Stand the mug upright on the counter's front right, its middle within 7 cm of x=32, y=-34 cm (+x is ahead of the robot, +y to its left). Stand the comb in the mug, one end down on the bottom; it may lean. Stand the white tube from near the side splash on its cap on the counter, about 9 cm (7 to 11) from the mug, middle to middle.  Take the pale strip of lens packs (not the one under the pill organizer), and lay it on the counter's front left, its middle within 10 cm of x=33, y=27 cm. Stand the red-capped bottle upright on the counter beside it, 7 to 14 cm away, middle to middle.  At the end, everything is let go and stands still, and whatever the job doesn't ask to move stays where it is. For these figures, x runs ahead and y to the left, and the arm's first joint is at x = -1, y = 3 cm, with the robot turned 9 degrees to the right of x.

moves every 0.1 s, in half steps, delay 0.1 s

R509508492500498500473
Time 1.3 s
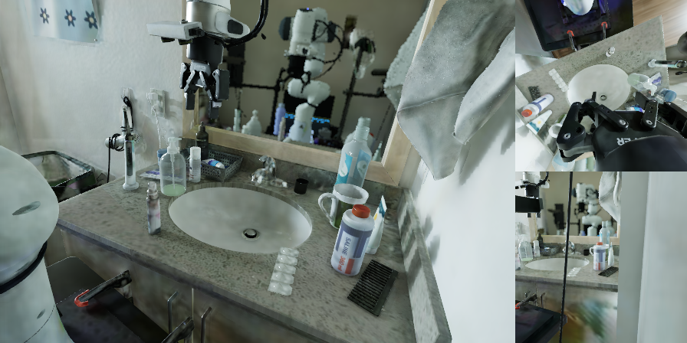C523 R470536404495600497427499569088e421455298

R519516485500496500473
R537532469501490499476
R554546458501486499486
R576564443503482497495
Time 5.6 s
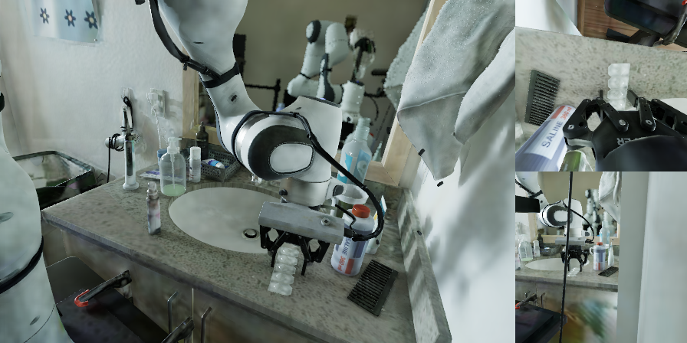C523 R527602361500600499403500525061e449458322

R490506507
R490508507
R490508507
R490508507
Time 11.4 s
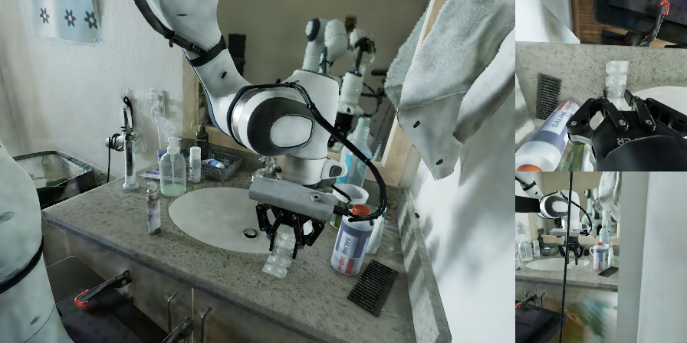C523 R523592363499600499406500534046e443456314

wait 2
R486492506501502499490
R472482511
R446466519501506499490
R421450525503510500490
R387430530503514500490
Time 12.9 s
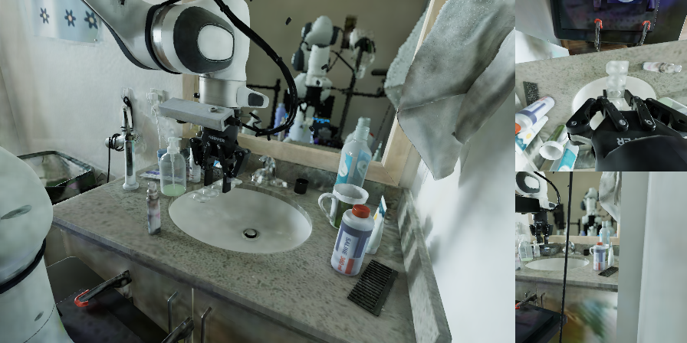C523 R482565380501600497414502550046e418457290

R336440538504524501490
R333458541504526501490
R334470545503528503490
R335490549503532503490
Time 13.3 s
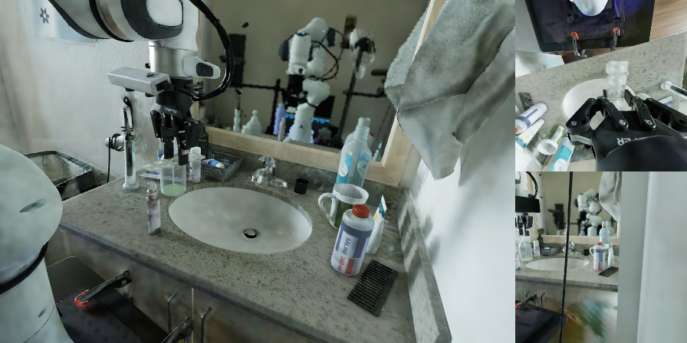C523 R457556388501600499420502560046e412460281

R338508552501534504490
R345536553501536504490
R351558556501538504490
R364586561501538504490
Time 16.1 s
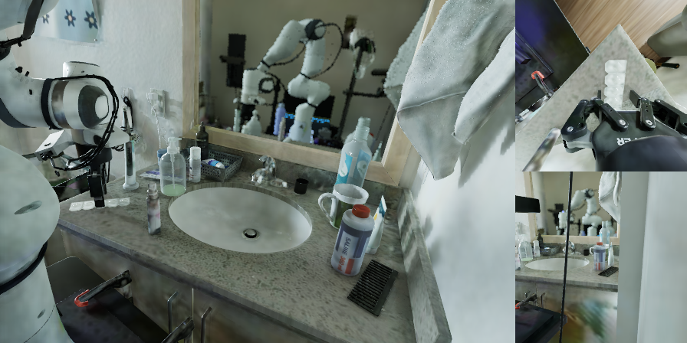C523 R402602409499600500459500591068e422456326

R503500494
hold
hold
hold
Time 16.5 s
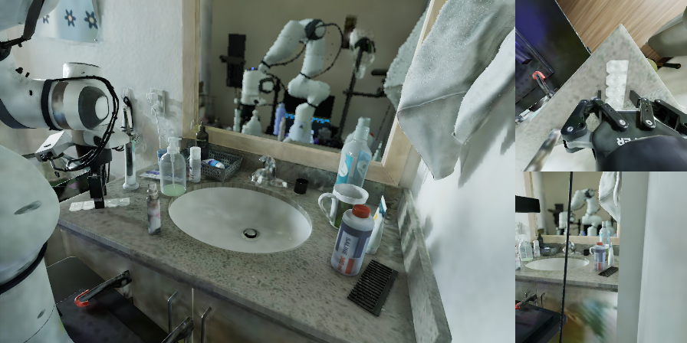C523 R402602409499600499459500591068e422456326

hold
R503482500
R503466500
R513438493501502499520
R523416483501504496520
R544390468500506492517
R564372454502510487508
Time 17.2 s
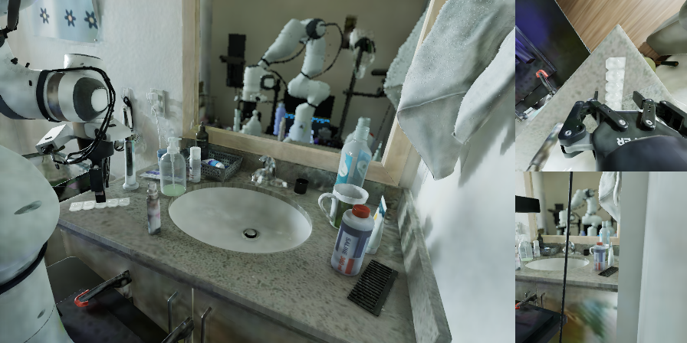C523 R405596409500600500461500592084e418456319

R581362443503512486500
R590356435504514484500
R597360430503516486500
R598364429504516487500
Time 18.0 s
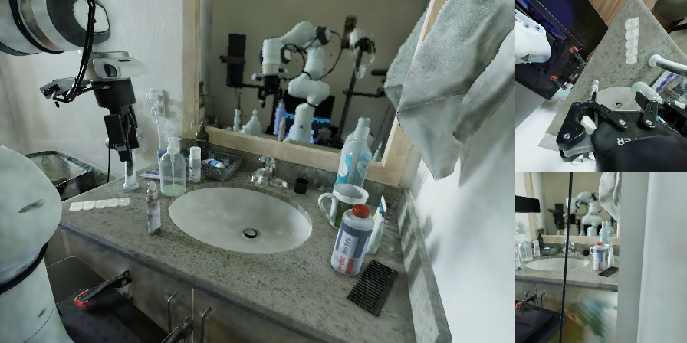C523 R434560395517599501478502598088e402464280

R641424438500516489500
R645436442500514489500
R648452445499514490500
R650464448499514490500
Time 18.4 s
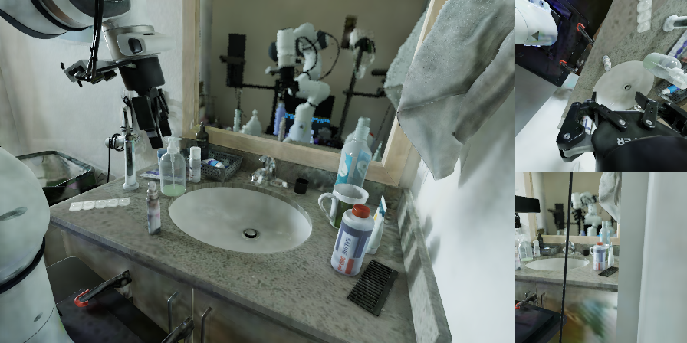C523 R457548388526597501488502599088e396468276

R653478454497514491500
R656488462500512492500
R659504471500512492500
R661518476500510494500
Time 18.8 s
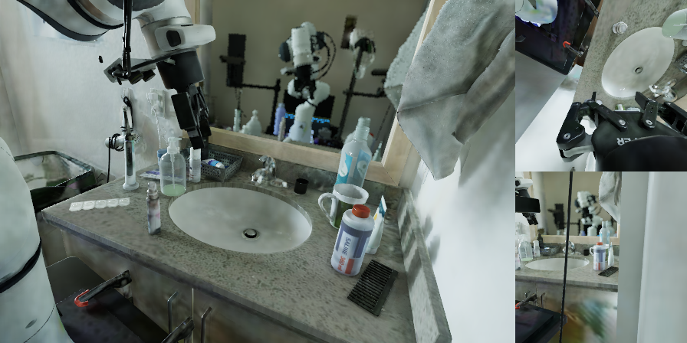C523 R481544379533594498498502600088e393467281

R663532481500510494500
R664540485499510496500
R666546489499510496500
R668548492499510496500
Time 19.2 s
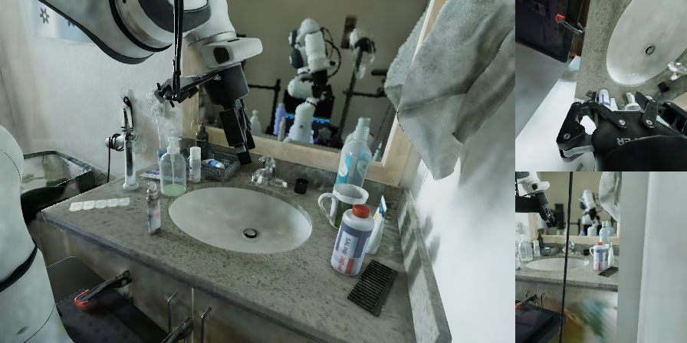C523 R504548374539592496505502600088e398462292

R671548495500510497500
R673550496500512497500
R668548498501514496500
R664548499501514496500
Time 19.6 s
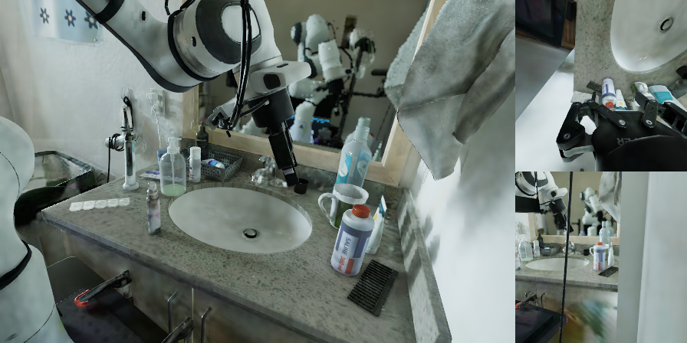C523 R527555371543590494511502599088e412456305

R643542503501512499500
R626538503501510499500
R598528505501508499500
R578520505501506499500
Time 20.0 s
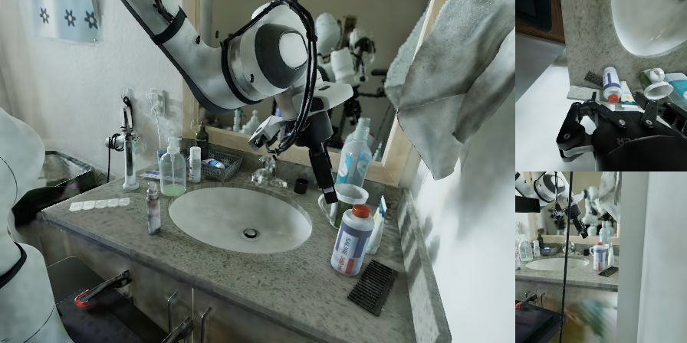C523 R546561369545589492516501599088e428454313

R554512506
R537504506
R524502505
R520500503
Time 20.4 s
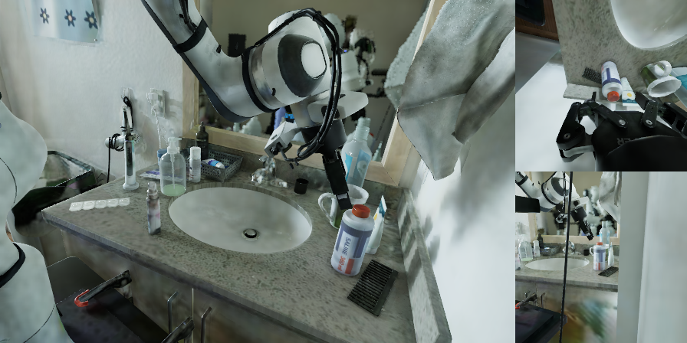C523 R552563370545589492517500598088e435455315

R517500500
R517500500
R514502500
R510504502
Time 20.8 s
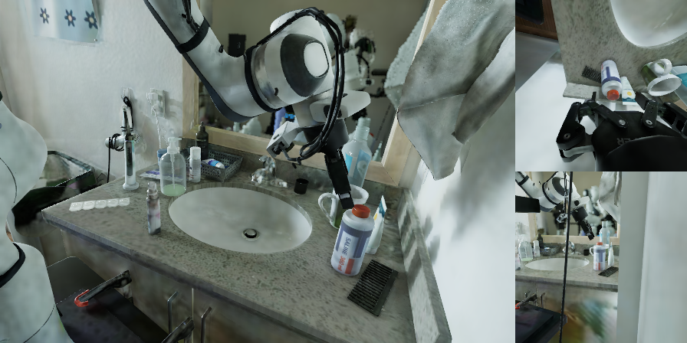C523 R553562369546589491518500598088e436455315

R506504503
R501502504
R499500504
R496498501
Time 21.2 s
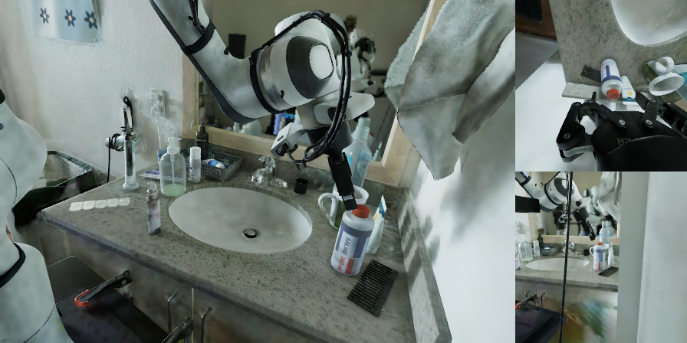C523 R554563370545589491518500598088e437455316

R496498499
R497498497
R497498497
R497498497
R497498497
R497498497
R497498497
R504512496
R510526493
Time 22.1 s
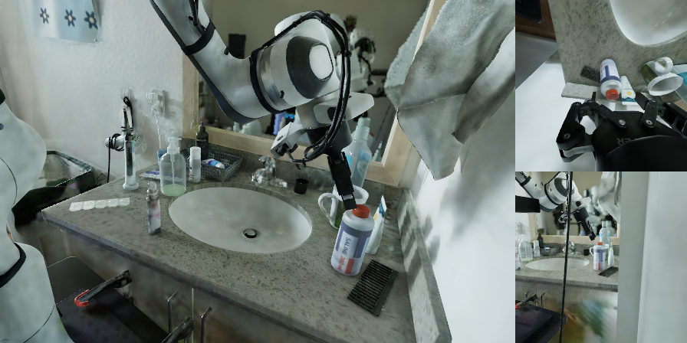C523 R554563370545589492518500598088e438455316

R518544493
R524562493
R531572498
R537576498
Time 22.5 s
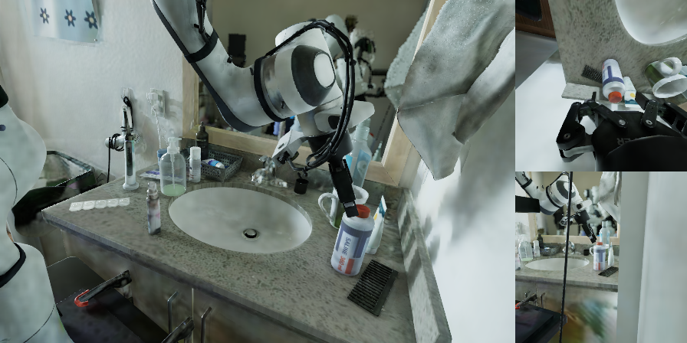C523 R556567368546588490518502598088e441456316

R535566499
R534554503
R528534506
R521518507
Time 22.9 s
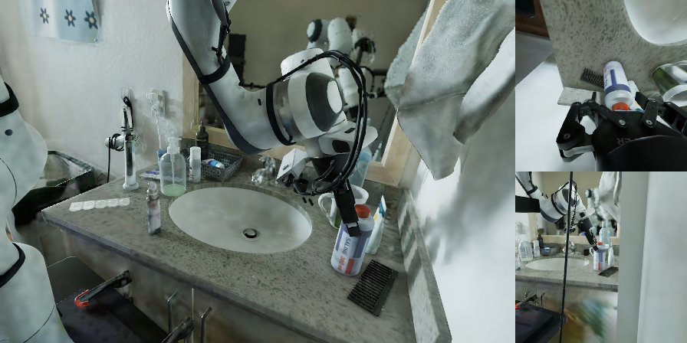C523 R559576367545589490519502598088e448457318

R515508507
R513504507
R510504507504498499460
R508506506504498499460
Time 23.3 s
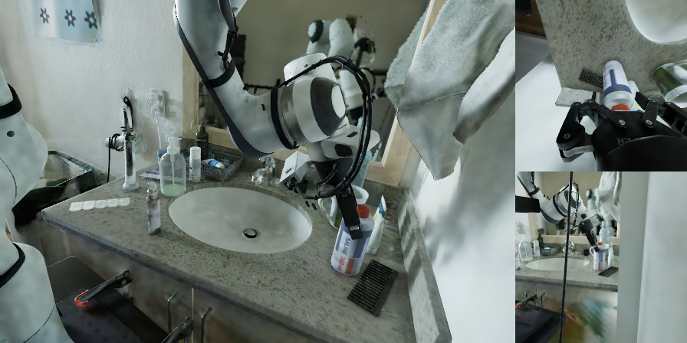C523 R560577367545589490518502598086e450458318

R507506504503500500460
R506506503501500501460
R503504503501500501460
R500504503501500501460
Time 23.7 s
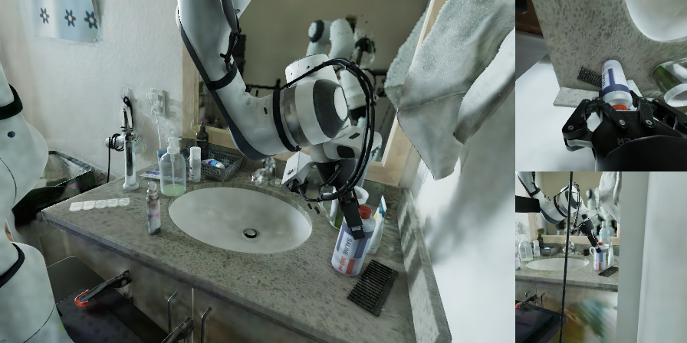C523 R561578368546589491518500598063e451458319

R497504503501500501460
R497504503500500500460
R497490503
R496474504
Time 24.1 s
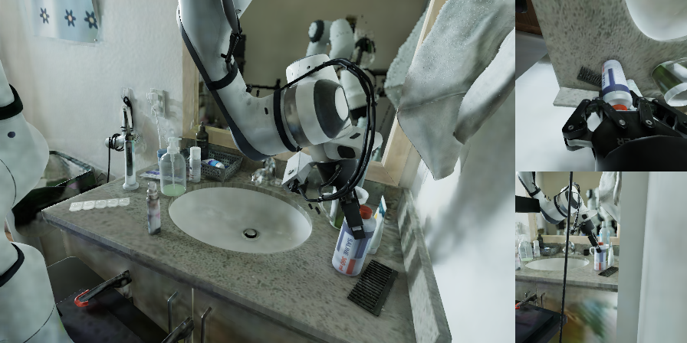C523 R561578368546589491518500598062e451458319

R490456515
R483438525
R480432525
R477432517496502499490
R479444507
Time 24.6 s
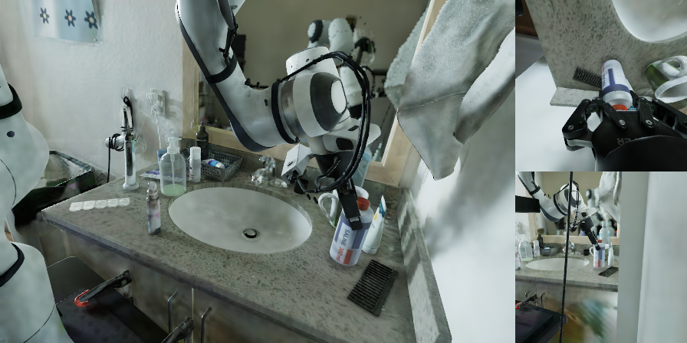C523 R560574372545589493518498598062e450458319

R483456497
R486466491
R487472490
R487472490
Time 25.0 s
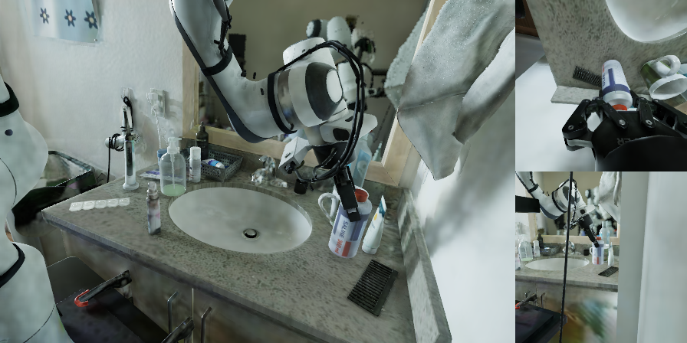C523 R559571374546589493519498598062e447457319

R487472490
R490474493
R492480494
R494490494
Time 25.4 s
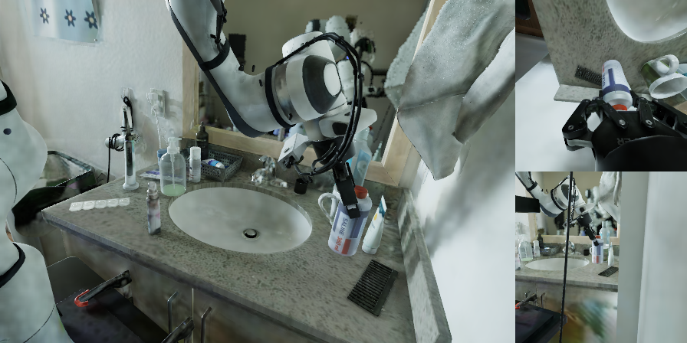C523 R559569373546589491519500598062e446457318

R497500494
R497506494
R499508496
R499506499
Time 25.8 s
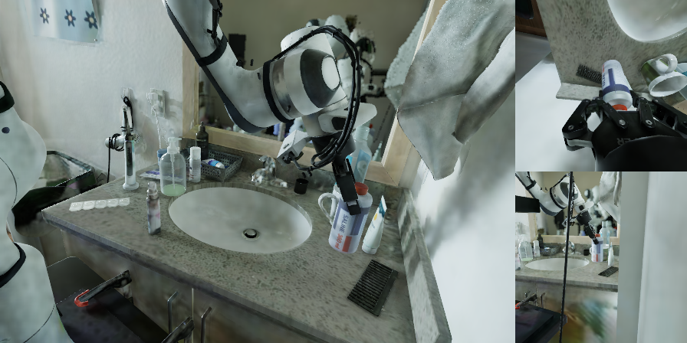C523 R558567373546588491519500598062e444456318

hold
hold
R501500504
hold
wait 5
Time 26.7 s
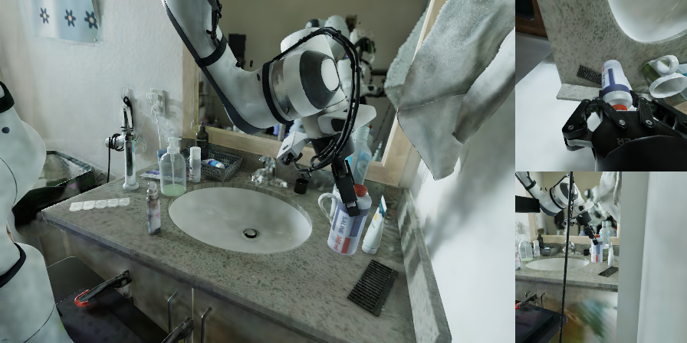C523 R558568372545589491519501598062e444456318

hold
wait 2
R486498506
R472496511
R442490521
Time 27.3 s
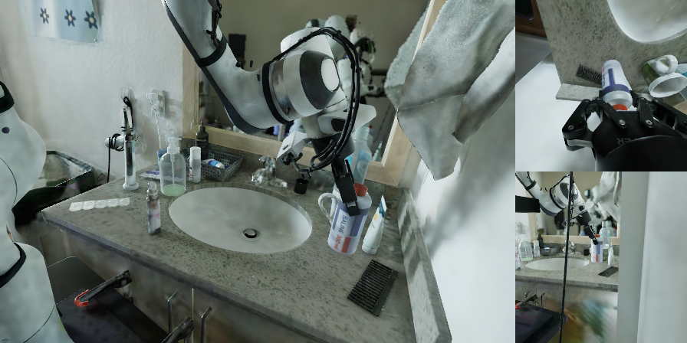C523 R558568373545589491519500598062e443456318

R418480527
R385470534
R362462537499502499490
R344458535
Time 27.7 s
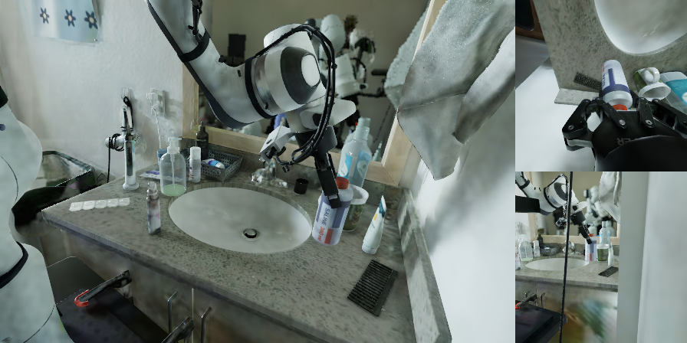C523 R548567379545589494517499599062e438455317

R334454534496504499490
R333454532496504499490
R334454531494504497490
R338456529494504497490
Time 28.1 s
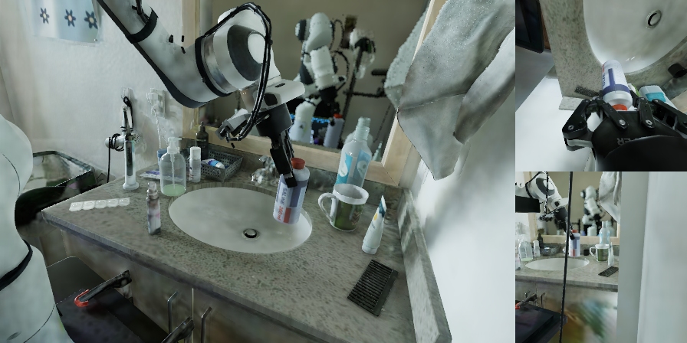C523 R524561389544590495515498599062e423454312

R341456529496506496490
R343458531496506496490
R346458531496506496490
R346460531496506496490
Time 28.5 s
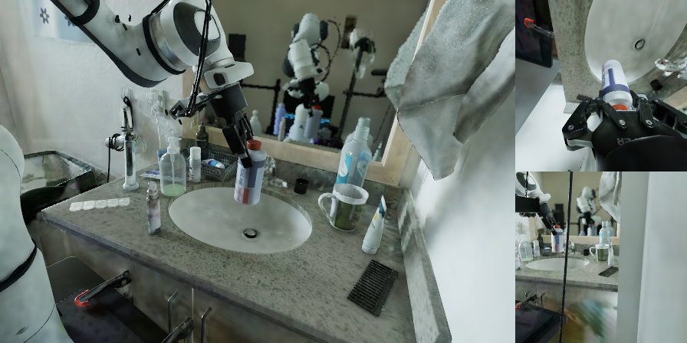C523 R499556397544590495514499599062e411456305

R347462532496504496490
R347464532496504496490
R348464534496504496490
R347470532496504496490
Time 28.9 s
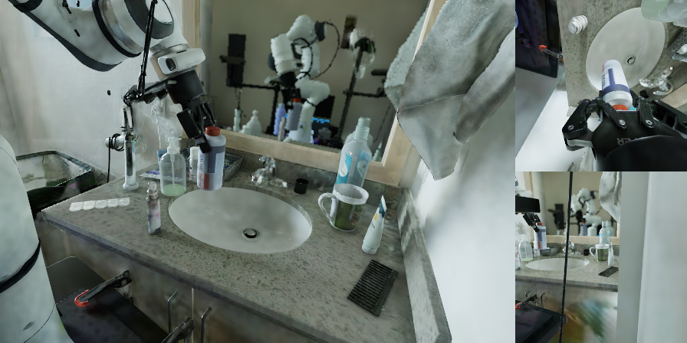C523 R475552403544590495513499599062e404458299

R346476531497504497490
R343492519
R343504511497504497490
R359532484496502496490
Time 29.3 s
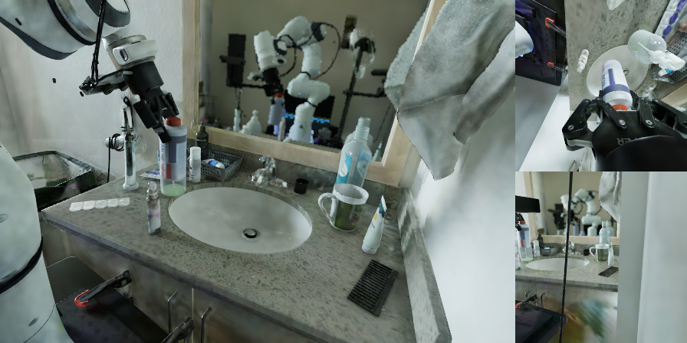C523 R450551408544590496511499599062e401460295

R373556465496500496490
R414574444496500496490
R450586432497500494490
R482582445
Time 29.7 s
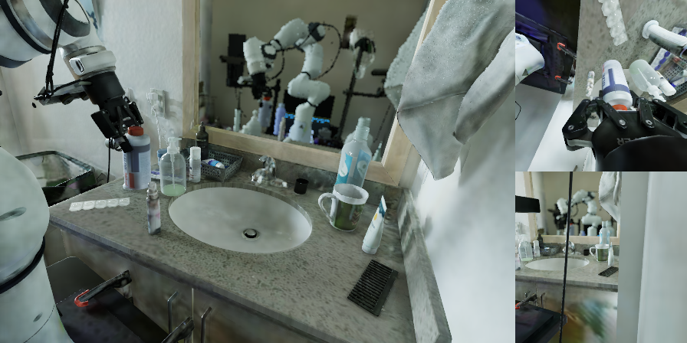C523 R430560404544590496508501600062e400461293

R499574462503502494490
R506556480503504494490
R506544492503504494490
R501534499
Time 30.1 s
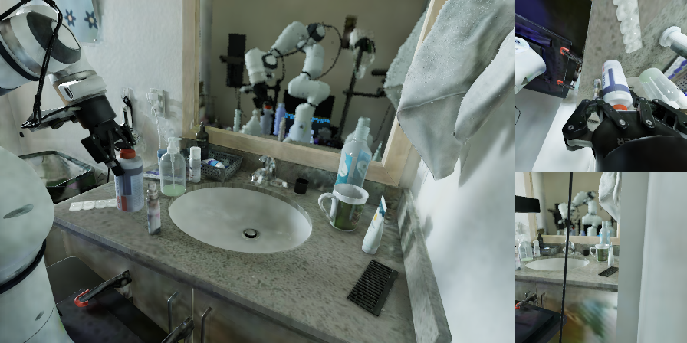C523 R429571397545589496507501600062e399461291

R501530504
R503528506
R504526507
R506520506
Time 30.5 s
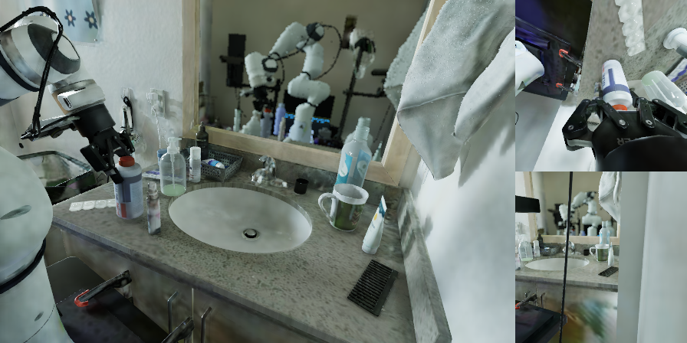C523 R428576397545589496508500600062e399461292

R506512506
R506506506
R507502507
R507502507500502494526
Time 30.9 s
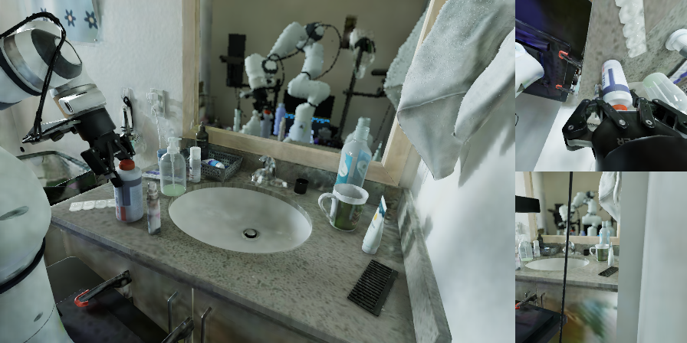C523 R428577397544590496508501600062e399461294

R507500507500502494526
R506500506501502496526
R503500506500500497519
R499500504500500500510
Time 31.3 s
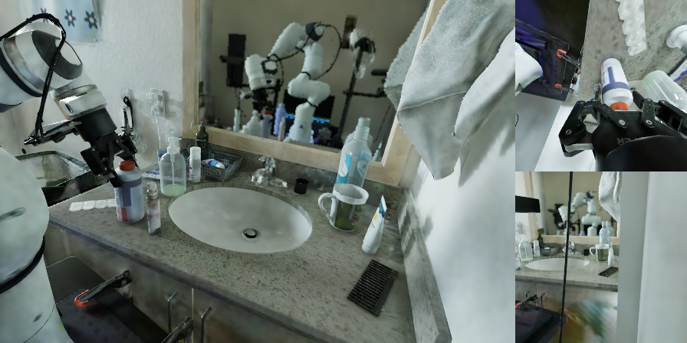C523 R429577397546589496509500600081e399461294

R497500503
hold
hold
hold
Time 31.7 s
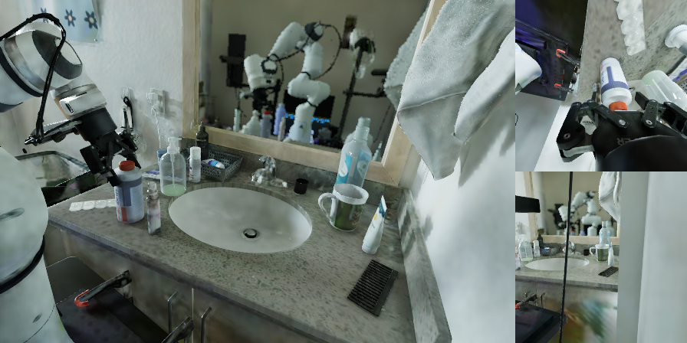C523 R429577398546589497509499600087e399461295

R492488500
R484474501
R475444500
R466420494
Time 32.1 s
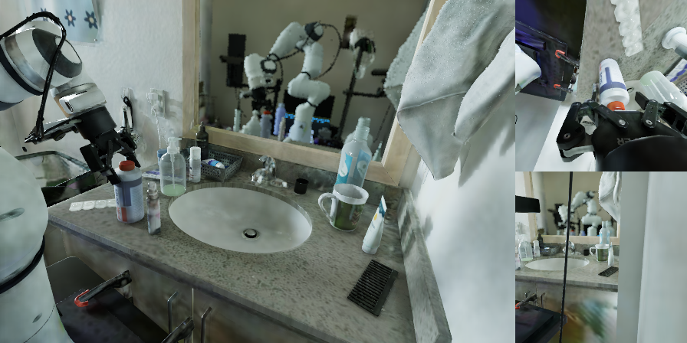C523 R428576399546589497508499600087e399461294

R513410485500506506460
R560408475503510511460
R611418467504514516460
R636432465505516517460
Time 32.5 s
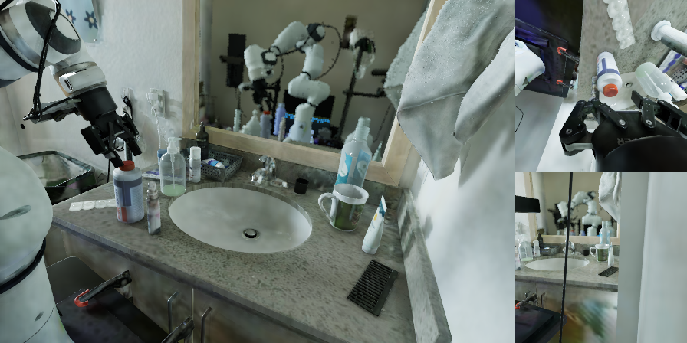C523 R432564400545589497512498599070e399462290

R648448462505516520468
R652458461504514518477
R653468468507512518487
R654474475508512517500
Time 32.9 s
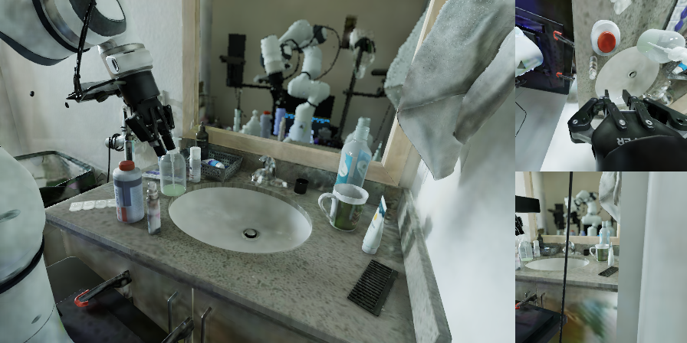C523 R455555397537593495523496597035e399462288

R656480485508512514500
R656486493507510516500
R657494503507510516500
R658502510507510518500
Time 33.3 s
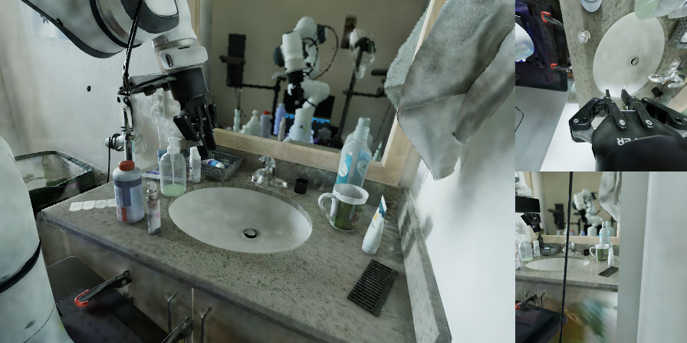C523 R480551393531595496532493594033e403460294

R660512514507510518500
R661518519507510518500
R662526523505510517500
R664530527505510517500
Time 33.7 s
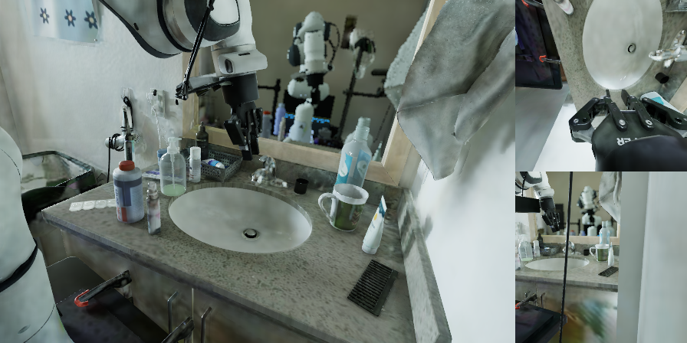C523 R505552393524597498540492591033e416455305

R664538530505508517500
R665544534507508516500
R662550537507508516500
R659554540507508516500
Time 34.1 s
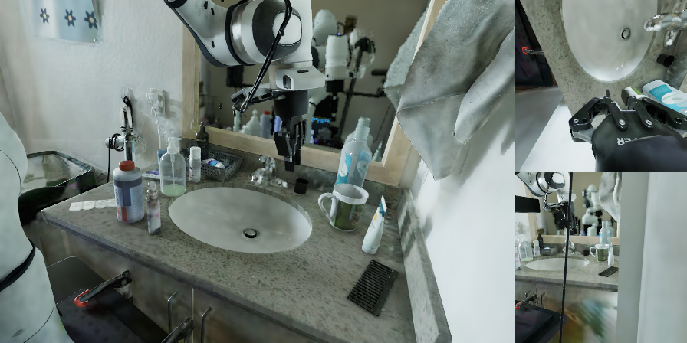C523 R530557394517598500548492587033e435455317

R651552543507506516500
R644550544508506514500
R621542541507504513500
R601536538507504513500
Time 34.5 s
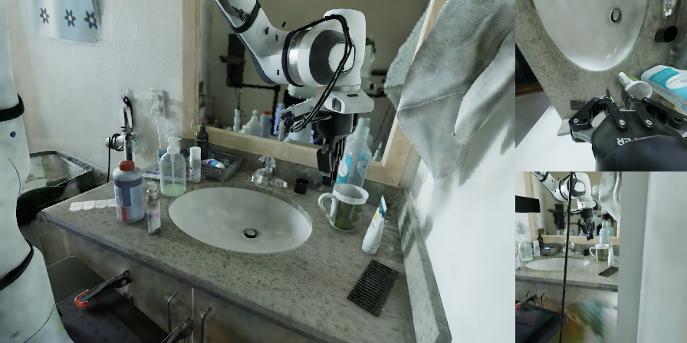C523 R553565397513599501553492584033e454461326

R569522533504502513500
R546512527503500511500
R521500521503498509500
R503494517501496507500
